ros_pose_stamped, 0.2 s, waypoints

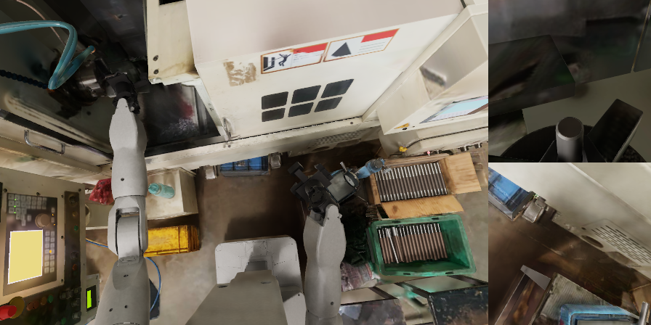R 439 -244 236, 55 2 -84, 52 -79 32, 89. L 911 424 304, 88 34 -32, -34 -2 -94, 12. Base. Head -10 52. Camera 306 -73 1150, 23 5 -97, -10 -99 -8
right_pose: {position: {x: 0.4395, y: -0.2439, z: 0.2359}, orientation: {x: 0.907, y: 0.312, z: 0.273, w: 0.080}}
right_gripper: {position: 0.0891}
left_pose: {position: {x: 0.9109, y: 0.4243, z: 0.3044}, orientation: {x: -0.646, y: 0.494, z: -0.306, w: 0.495}}
left_gripper: {position: 0.0118}
base: {forward: 0.0000, left: 0.0000, turn_left: 0.000}
head: {pan: -0.174, tilt: 0.914}

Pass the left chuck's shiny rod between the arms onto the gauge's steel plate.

right_pose: {position: {x: 0.4395, y: -0.2439, z: 0.2347}, orientation: {x: 0.907, y: 0.311, z: 0.273, w: 0.080}}
left_pose: {position: {x: 0.9119, y: 0.4177, z: 0.3054}, orientation: {x: -0.644, y: 0.499, z: -0.306, w: 0.492}}
left_gripper: {position: 0.0000}
